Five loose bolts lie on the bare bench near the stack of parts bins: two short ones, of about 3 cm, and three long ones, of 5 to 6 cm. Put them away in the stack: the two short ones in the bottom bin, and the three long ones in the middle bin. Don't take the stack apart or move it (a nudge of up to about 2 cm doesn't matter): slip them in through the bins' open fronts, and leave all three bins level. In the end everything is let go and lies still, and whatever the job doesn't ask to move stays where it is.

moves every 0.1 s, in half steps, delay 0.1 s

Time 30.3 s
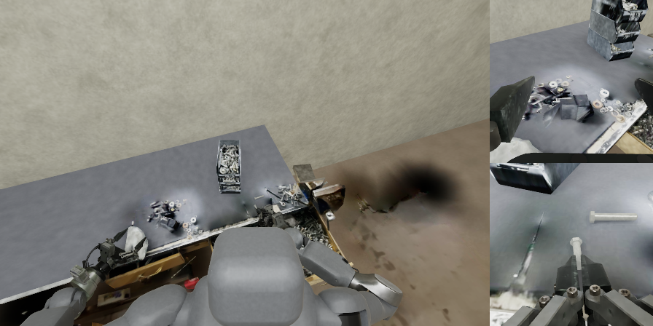C552 R512788404458552574587500550006e617744293 L395736351539525589592496460088e386646230

R501506496498500500495
R499506496
R499504496
R500504498
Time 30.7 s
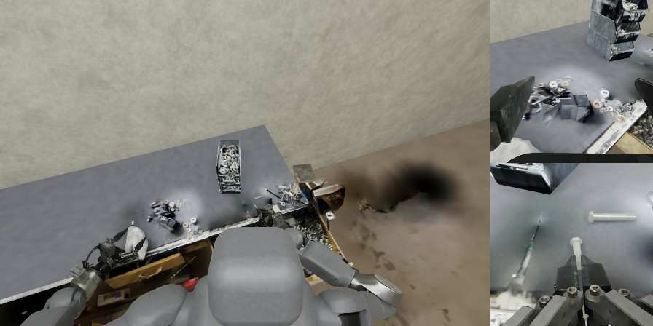C552 R512788404458552575587500549006e617744293 L395736351539525589592496460088e386646230

R500504498
R498504498
R498504498
R500504498
R500504498
R496486499502500500495
R492468500
R457448514513500507495
R423428532524500515495
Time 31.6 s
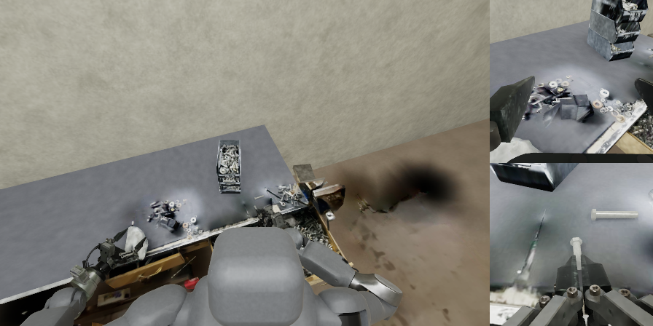C552 R511786404458551575587499549006e615745293 L395736351539525589592496460088e386646230

R395448537527498517495
R390468543529498518495
R403486539522500512495
R422492536515500509495
